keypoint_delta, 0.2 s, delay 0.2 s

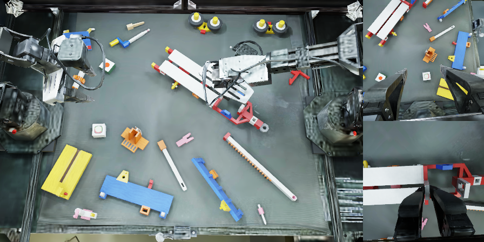R 129 906 433, 12 97 22, 79 4 -61, 6. L -214 727 363, 60 80 -1, -1 -1 -100, 60. Camera 993, 0 93 35, 100 0 0

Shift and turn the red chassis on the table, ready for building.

R500514500512501495502499503 L500500500500501500500500500
